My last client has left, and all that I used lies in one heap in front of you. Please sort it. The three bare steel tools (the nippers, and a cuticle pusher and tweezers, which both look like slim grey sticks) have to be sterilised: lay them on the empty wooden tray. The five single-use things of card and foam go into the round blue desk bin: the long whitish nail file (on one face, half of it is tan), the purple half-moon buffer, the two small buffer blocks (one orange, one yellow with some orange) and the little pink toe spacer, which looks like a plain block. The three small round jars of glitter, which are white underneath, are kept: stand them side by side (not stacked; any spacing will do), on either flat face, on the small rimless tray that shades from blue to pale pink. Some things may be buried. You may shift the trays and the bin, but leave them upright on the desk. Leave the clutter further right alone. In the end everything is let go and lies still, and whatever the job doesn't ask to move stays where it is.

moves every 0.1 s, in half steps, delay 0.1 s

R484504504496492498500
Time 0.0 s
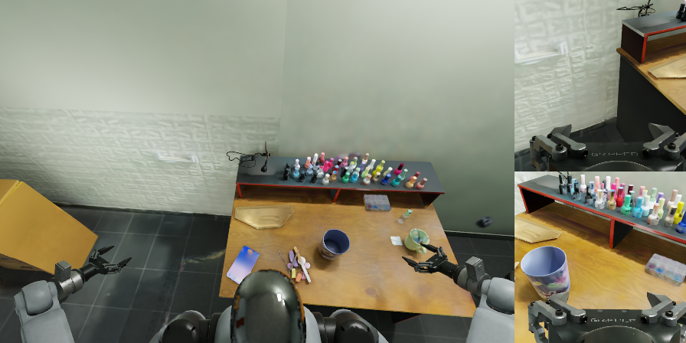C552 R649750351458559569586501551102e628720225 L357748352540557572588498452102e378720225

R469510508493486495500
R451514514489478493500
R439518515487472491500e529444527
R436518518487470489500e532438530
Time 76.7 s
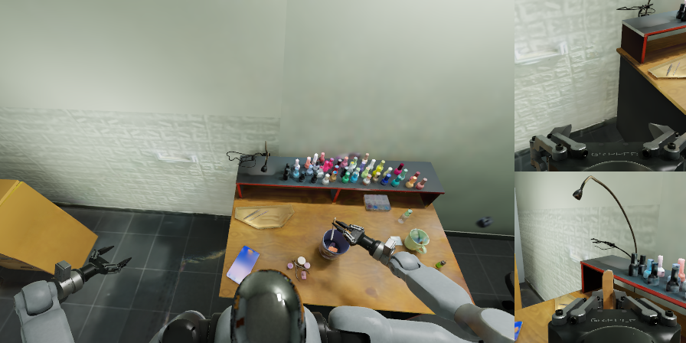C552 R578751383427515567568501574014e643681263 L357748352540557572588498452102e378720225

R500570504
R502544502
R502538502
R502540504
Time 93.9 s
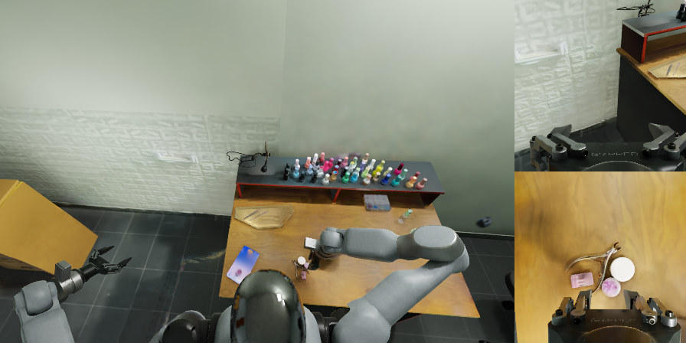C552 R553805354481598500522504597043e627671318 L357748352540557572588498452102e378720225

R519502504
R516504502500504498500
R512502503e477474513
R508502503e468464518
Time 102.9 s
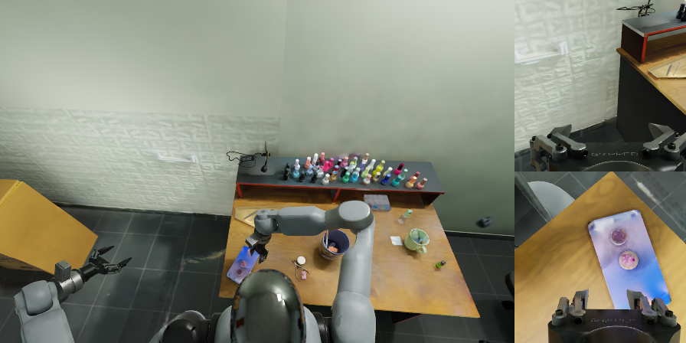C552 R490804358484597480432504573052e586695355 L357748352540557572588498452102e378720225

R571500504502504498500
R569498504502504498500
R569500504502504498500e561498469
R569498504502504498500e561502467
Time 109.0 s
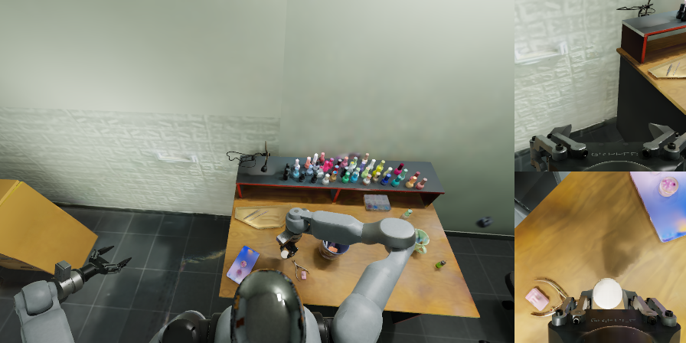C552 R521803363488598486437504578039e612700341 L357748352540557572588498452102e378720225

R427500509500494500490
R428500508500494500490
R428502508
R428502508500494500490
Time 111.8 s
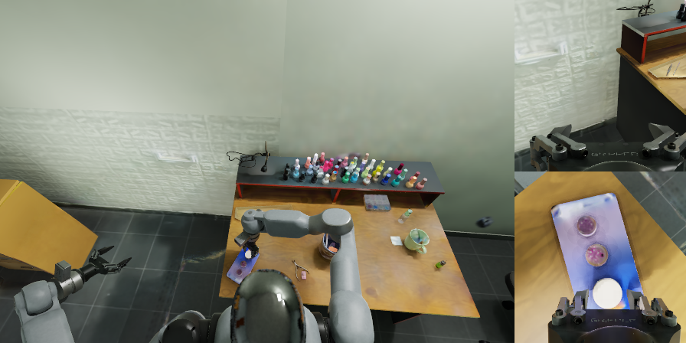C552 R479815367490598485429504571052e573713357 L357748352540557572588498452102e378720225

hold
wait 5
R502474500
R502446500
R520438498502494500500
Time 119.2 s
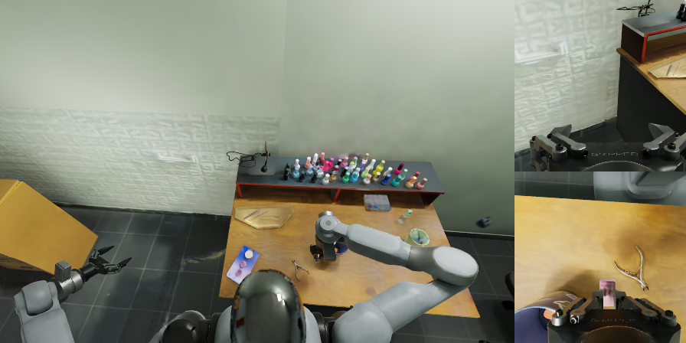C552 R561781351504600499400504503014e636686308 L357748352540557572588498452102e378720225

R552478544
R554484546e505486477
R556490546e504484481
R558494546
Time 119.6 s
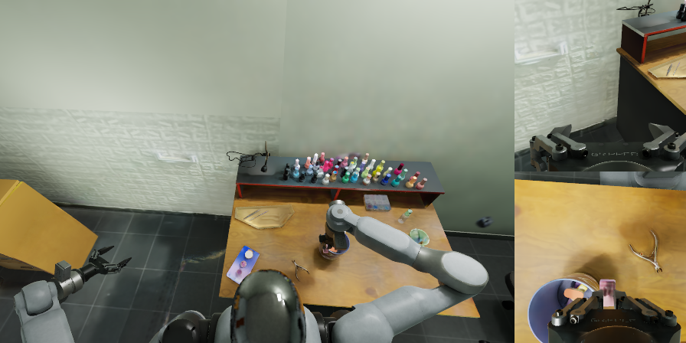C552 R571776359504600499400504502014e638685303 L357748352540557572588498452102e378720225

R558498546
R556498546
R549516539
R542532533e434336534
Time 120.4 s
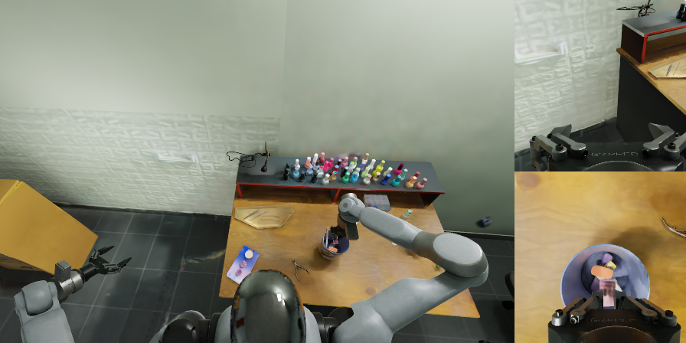C552 R586789372503600500400503503014e630666309 L357748352540557572588498452102e378720225

R500542496
R500536498
R500538502
R502540498e485500526
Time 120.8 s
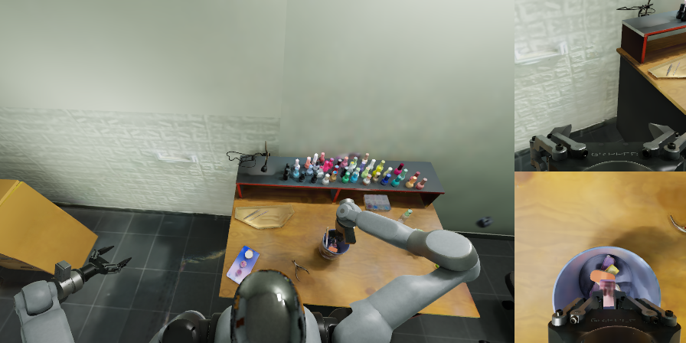C552 R586797371503600500400503503014e629669313 L357748352540557572588498452102e378720225

R500526500e482490522
R504520500
R502520500
R502520498
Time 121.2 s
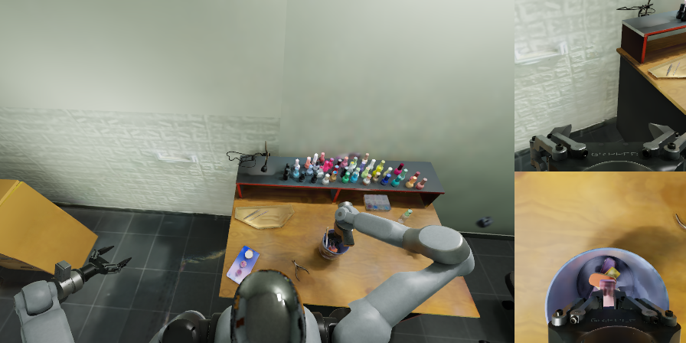C552 R586802371503600500400503503014e627669316 L357748352540557572588498452102e378720225

R502516500
R500514502e482486518
R500512502e480482520
R504510502
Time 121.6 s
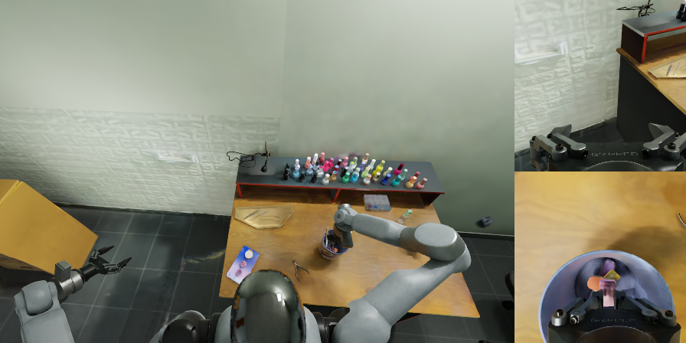C552 R585805371503600499400503503014e626669318 L357748352540557572588498452102e378720225

R504512502
R502508500
R500504500500500500519e489490509
R500500500500500500519e489488507
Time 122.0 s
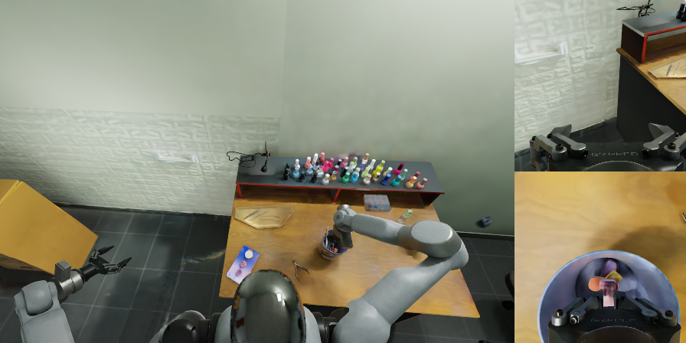C552 R586807371503600500400503503016e625668320 L357748352540557572588498452102e378720225

R502498502500500498516
R502500500500500500505
hold
hold
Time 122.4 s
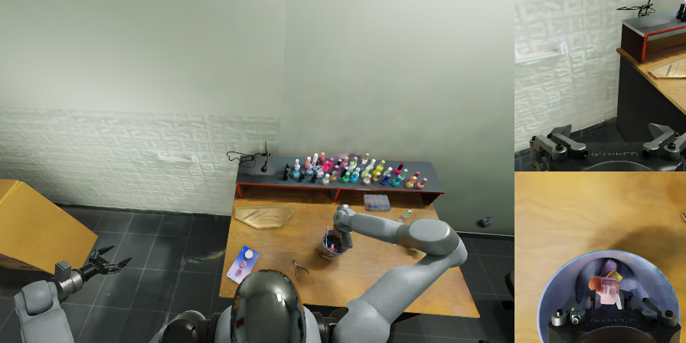C552 R586807371503600500400503503031e624666320 L357748352540557572588498452102e378720225

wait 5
R500472502
R500444502
R498412504
R498394500
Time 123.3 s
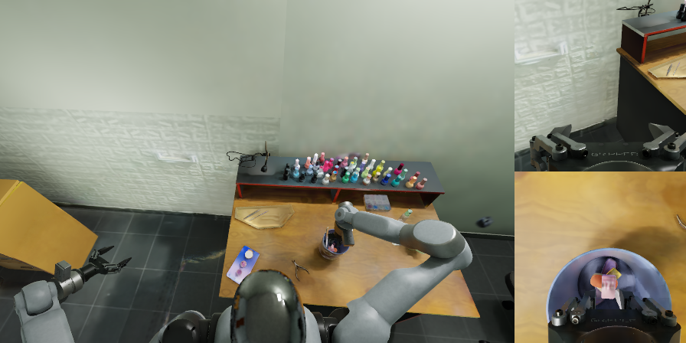C552 R586797371503600499400503503031e624662316 L357748352540557572588498452102e378720225

R494388503
R490392501502496500500
R467432494502488498500
R446468488502482498500
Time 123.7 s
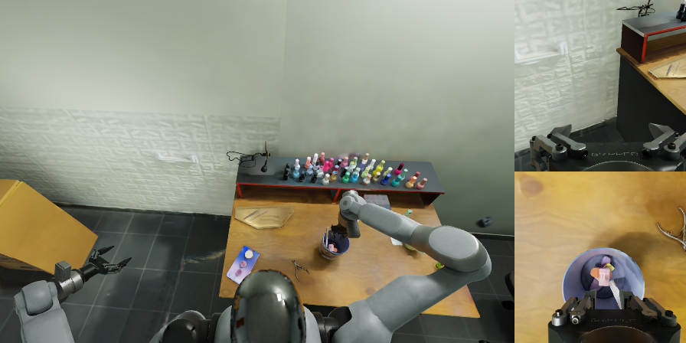C552 R584777371503600500400503500031e623653309 L357748352540557572588498452102e378720225

R433496476500478500493
R431502478500476500493
R431510476498476500494
R431514478500478500500
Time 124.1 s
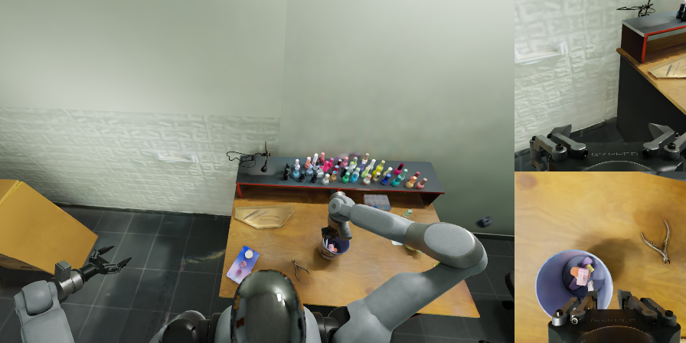C552 R571777367503600500401503485025e619650312 L357748352540557572588498452102e378720225

R435522477500478500500e462488539
R437530477498478500500e459490545
R445540478498480498500
R447546480500482498500
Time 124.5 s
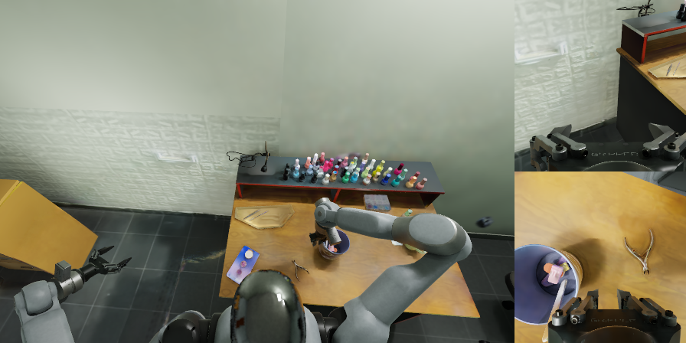C552 R559782364503600501404504471025e612650320 L357748352540557572588498452102e378720225

R451552480498484500500
R453554479498484500500
R457556481498486500500e460520553
R455554481498486500500e456520552
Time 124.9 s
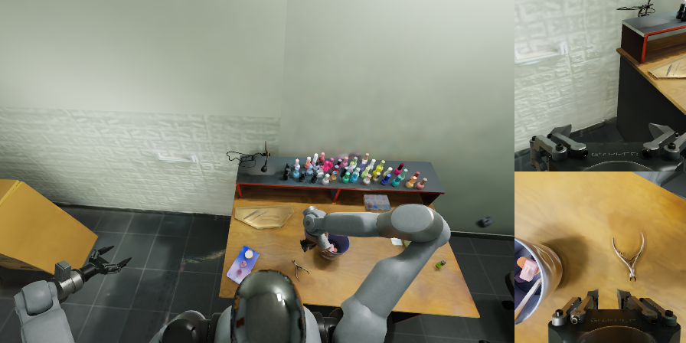C552 R551791361503600502407503463025e607653328 L357748352540557572588498452102e378720225

R474534487498490498500
R479530490500492500500
R475530495500492500500
R474534487498492500500
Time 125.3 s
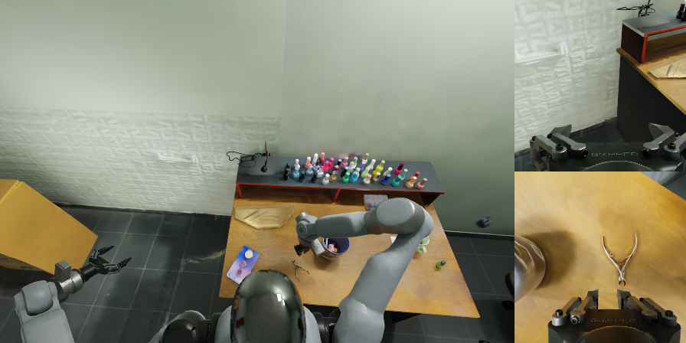C552 R545799359503600501410504456025e601656336 L357748352540557572588498452102e378720225

R481522494
R485518494500496500500e474502517
R485516496500494500500e472500515
R489516495
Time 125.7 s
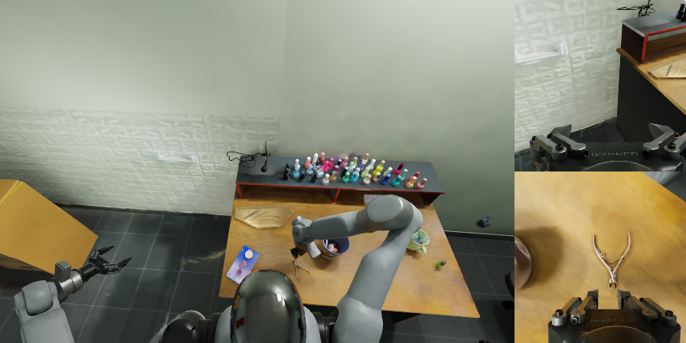C552 R542803358503600502412503452025e597659340 L357748352540557572588498452102e378720225

R491514495
R492512497500498500500
R492510497
R492510497500496500500
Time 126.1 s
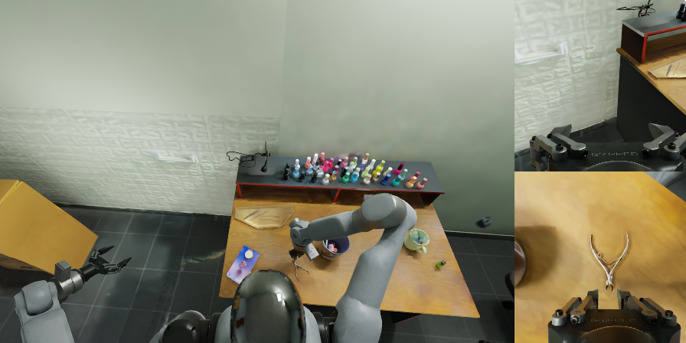C552 R540805357503600501413503452025e594659342 L357748352540557572588498452102e378720225

R490512497
R492508497e481498508
R496504498e484494504
hold
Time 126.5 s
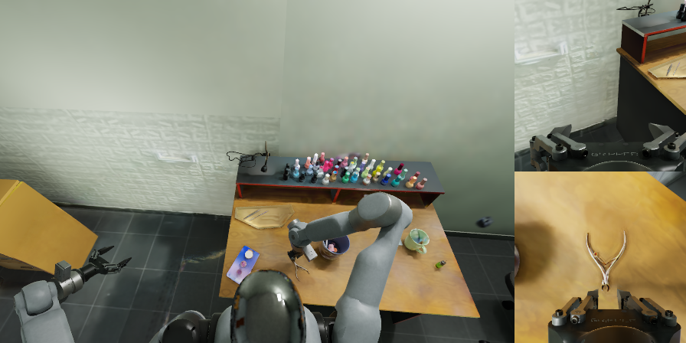C552 R539807357503600501413503450025e592660343 L357748352540557572588498452102e378720225

hold
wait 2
R503516494
R511534489
R510548485
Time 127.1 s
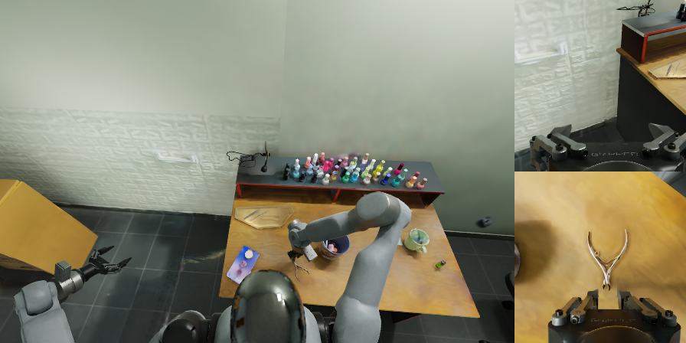C552 R540810357503600502414504450025e592662344 L357748352540557572588498452102e378720225

R505552489
R502542496
R500532496e505536511
R500516498500500500476e509524505
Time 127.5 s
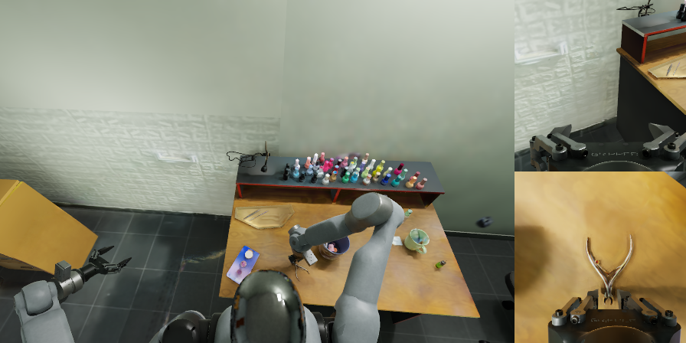C552 R541818356503600502414504450025e591667347 L357748352540557572588498452102e378720225

R500506498498500500476
R502502498500500500485
R500502500500500500491
R502502496500500500491
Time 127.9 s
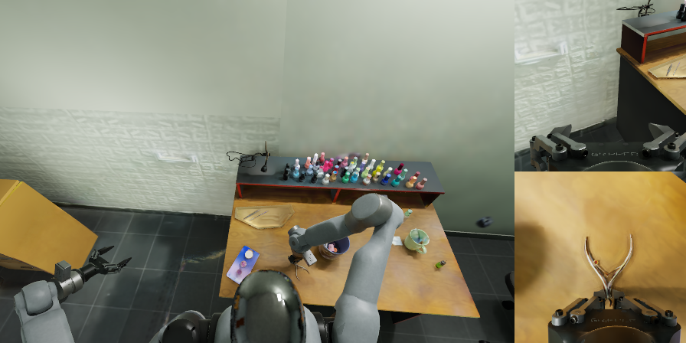C552 R540818356503600502414504450010e592669347 L357748352540557572588498452102e378720225

R502502496498500500491
R502484496
R500468498
R498444504
R498432504
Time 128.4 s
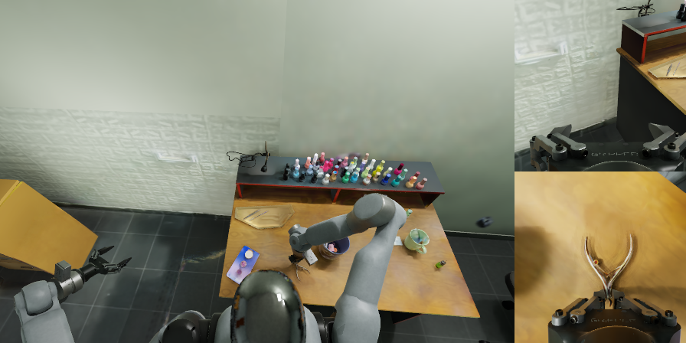C552 R541813355503600500413503450010e594665345 L357748352540557572588498452102e378720225

R498436504e525462469
R498448504e521470473
R496472502
R496488502
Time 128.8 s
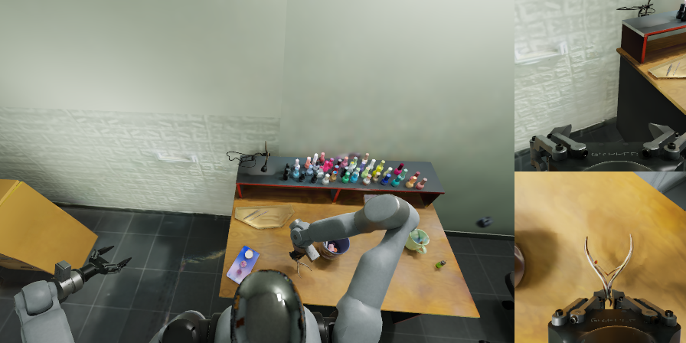C552 R541803355503600501414503450010e596659340 L357748352540557572588498452102e378720225

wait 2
R498498502
R498498502
hold
R498498516502510500491
R496500533502520500491
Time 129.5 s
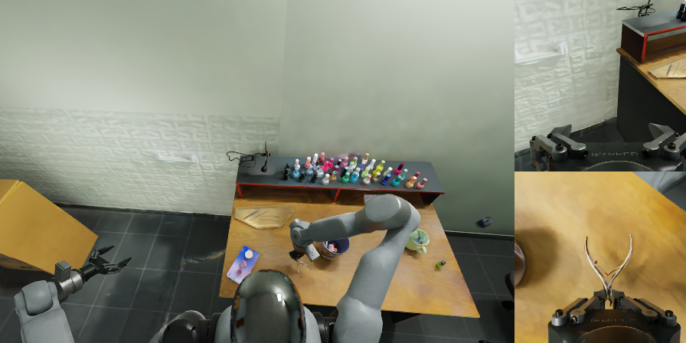C552 R540803356503600501412503452010e596659341 L357748352540557572588498452102e378720225

R492500555502530500491
R489502564500536500491
R488502572502536500491
R488504572502538500491
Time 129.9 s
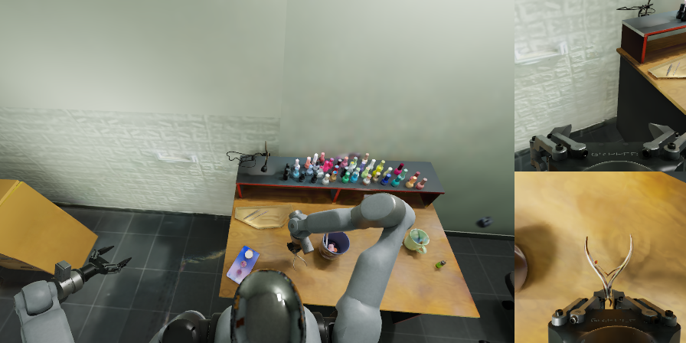C552 R538803367503600500403503475010e593661343 L357748352540557572588498452102e378720225

R488504570500538500491e490530519
R488504572500538498491e494534519
R486502570502538500491
R486502570502538500491
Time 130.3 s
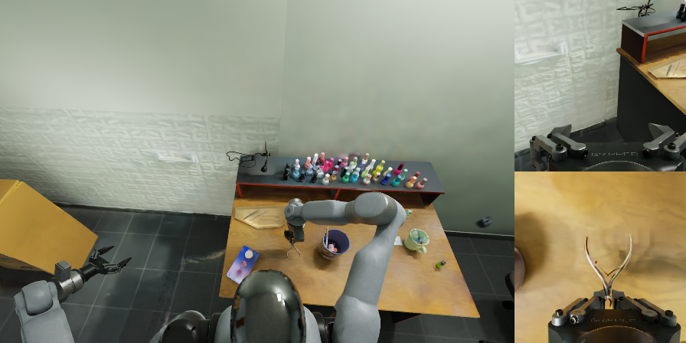C552 R535803380503600499400503503010e590666346 L357748352540557572588498452102e378720225

R488502570502538500491
R490504572502538500491e492540519
R490504570502538500491e496548519
R486504568500540502491
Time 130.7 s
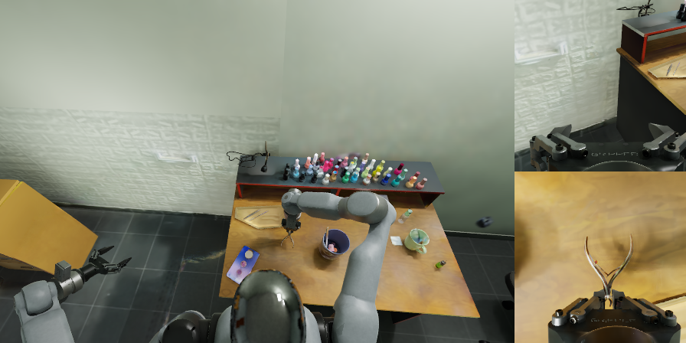C552 R533803393504600498405504530010e587671350 L357748352540557572588498452102e378720225

R488502570500540500491
R488502570502538500491
R488504570502538500491e486552518
R488504570500538500491e486560518
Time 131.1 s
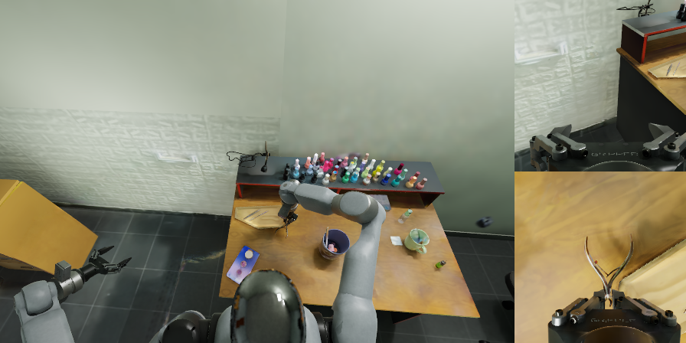C552 R531803407504600498417504556010e583679354 L357748352540557572588498452102e378720225

R484506568500540502491
R486504570502540502491
R488504568502538500491
R490506568500538500491e461558515
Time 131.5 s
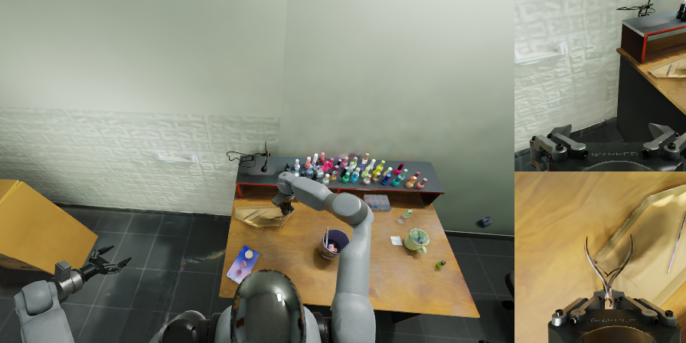C552 R528804420502600497436504577010e578688357 L357748352540557572588498452102e378720225

R493506541500522500491e479546509
R493522525500514502491
R496534521500512500491
R494538519500512500491
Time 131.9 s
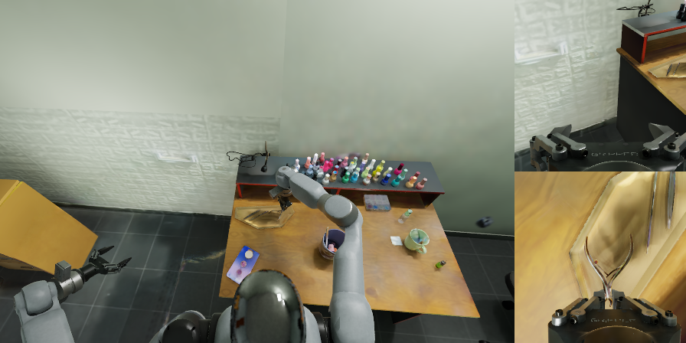C552 R527807428501600497447504585010e573695358 L357748352540557572588498452102e378720225

R497524512500508500491
R499520506
R498520502e502526500
R498522498e502528500
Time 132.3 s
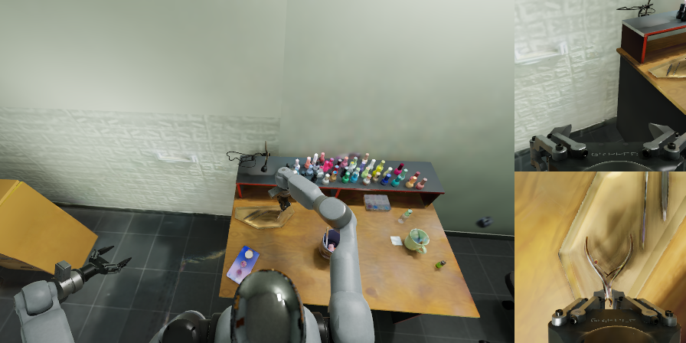C552 R527812430502600497449504586010e570700359 L357748352540557572588498452102e378720225

R496518496
R504514502
R502514504
R500516502
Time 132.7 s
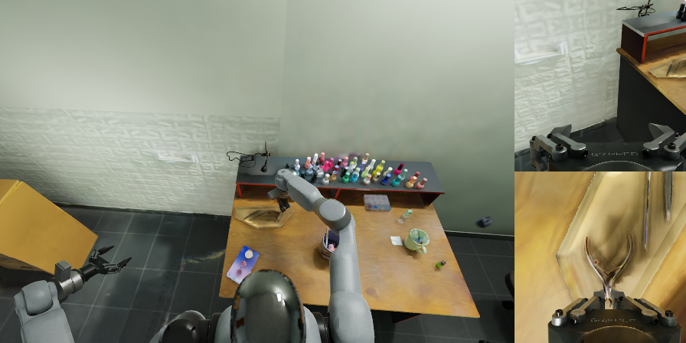C552 R527814429501600496450504586010e570703359 L357748352540557572588498452102e378720225

R498516500
R500510498
R500506500500500500515
R500504500500500500515e504512498
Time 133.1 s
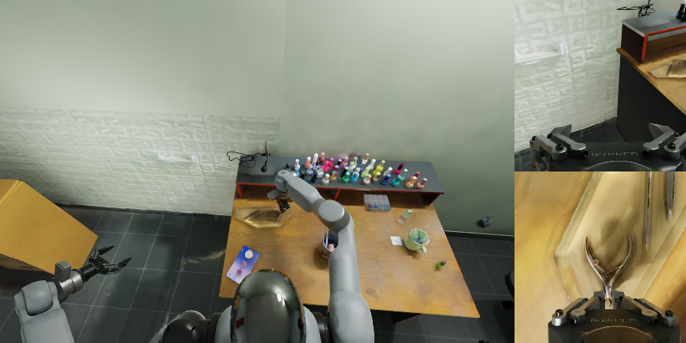C552 R526816429501600496450504586011e570705359 L357748352540557572588498452102e378720225

R500504500500500500513e504512498
R500504498
R504502500
hold
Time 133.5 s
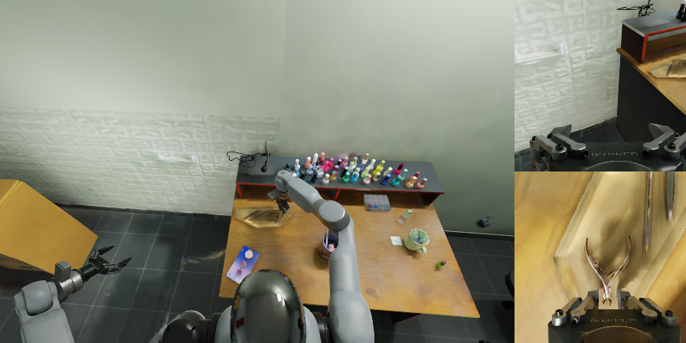C552 R526816429501600496450504586024e570706359 L357748352540557572588498452102e378720225

hold
hold
hold
hold
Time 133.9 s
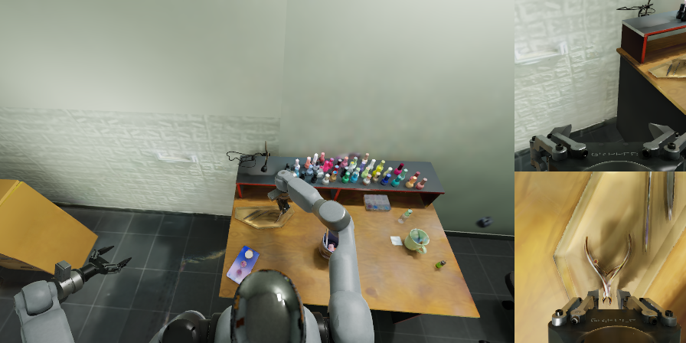C552 R526816429501600497450503586024e570705359 L357748352540557572588498452102e378720225

hold
R500472500
R500444500
R510408499
R521392491
